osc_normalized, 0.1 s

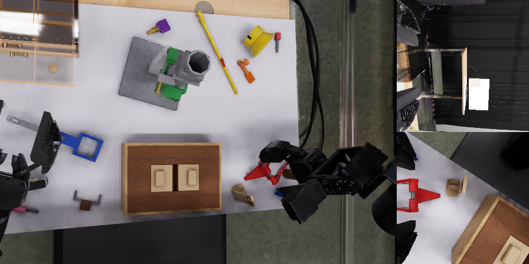R 221 -217 107, -12 18 -98, 84 55 0, 75. L 357 291 217, 97 -26 1, -26 -97 1, 63. Camera 292 202 876, 4 -30 -95, -1 -95 30

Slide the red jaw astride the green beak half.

[0.000, 0.000, 0.000, 0.000, 0.000, 0.000, -0.82, 0.000, 0.000, 0.000, 0.000, 0.000, 0.000, -0.53]
